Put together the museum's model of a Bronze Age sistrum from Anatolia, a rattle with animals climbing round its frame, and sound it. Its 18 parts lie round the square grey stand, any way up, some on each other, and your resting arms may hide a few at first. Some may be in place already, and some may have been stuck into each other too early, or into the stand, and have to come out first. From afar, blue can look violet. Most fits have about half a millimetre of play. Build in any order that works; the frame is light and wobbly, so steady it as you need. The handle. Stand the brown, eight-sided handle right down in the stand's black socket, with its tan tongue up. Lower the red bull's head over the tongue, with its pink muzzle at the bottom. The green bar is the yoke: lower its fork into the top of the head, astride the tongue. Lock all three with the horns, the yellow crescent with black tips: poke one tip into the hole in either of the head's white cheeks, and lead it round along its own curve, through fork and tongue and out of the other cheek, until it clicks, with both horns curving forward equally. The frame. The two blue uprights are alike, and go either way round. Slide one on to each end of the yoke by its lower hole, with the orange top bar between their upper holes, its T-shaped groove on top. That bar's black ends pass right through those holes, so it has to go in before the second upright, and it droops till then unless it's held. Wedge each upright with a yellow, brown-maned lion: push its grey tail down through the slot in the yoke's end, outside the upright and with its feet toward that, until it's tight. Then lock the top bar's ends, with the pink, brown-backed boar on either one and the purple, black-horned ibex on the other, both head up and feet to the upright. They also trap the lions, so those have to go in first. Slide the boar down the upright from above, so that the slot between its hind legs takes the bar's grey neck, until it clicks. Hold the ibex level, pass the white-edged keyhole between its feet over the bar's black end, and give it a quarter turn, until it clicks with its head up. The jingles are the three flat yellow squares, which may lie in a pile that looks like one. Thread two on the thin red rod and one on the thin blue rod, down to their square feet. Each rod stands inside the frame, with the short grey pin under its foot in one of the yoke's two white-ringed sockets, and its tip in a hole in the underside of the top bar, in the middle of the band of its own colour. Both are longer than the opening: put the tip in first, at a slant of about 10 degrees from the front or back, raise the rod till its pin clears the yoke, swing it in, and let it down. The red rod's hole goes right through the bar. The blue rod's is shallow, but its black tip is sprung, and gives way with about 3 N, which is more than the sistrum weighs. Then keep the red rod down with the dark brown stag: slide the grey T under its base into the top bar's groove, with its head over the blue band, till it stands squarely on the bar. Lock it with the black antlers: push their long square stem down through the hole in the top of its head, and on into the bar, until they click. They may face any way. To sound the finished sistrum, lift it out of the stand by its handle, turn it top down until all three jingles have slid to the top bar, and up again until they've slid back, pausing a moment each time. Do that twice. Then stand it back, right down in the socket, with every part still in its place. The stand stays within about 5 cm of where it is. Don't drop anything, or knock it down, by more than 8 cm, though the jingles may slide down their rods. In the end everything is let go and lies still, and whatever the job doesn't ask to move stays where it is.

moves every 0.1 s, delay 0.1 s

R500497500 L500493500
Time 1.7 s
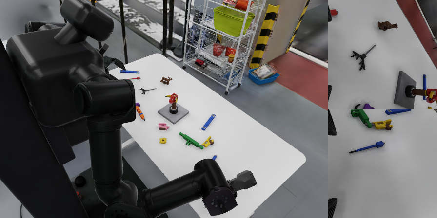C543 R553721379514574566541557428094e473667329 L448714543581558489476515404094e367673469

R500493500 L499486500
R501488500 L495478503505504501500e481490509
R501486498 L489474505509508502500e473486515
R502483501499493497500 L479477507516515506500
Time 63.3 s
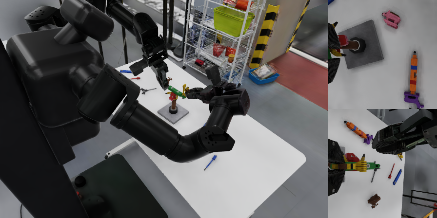C543 R530686475438547563571498571008e525644361 L504689486519597514452497588016e428598526

R498508499
R498508499
R498507499
R498507500
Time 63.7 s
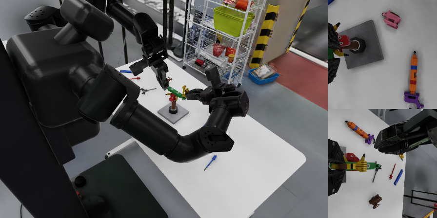C543 R530687475438547563571498571008e524645362 L504689486519597514452497588016e428598526

R499507500
R498508499
R498508499
R499506499
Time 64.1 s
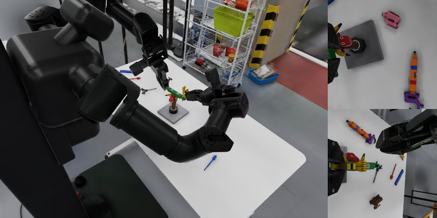C543 R530689475438547563571498571008e524645362 L504689486519597514452497588016e428598526

R499504500
R499503500
R498503499
R498503499
R499503499
R499502499
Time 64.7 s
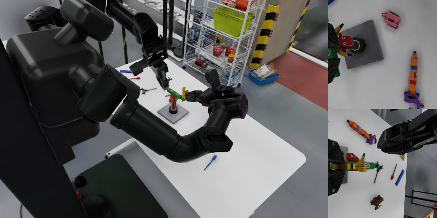C543 R529690475438547563571498571008e524646362 L504689486519597514452497588016e428598526

hold
hold
hold
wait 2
L501500500497496501520
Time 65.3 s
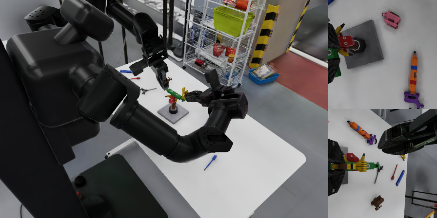C543 R529690474438547563571499571008e524646362 L504689486519597514452497588016e427598526

L502500500495492501520
L505500503490484501515
L504501502484477502506
L507500504481472502500
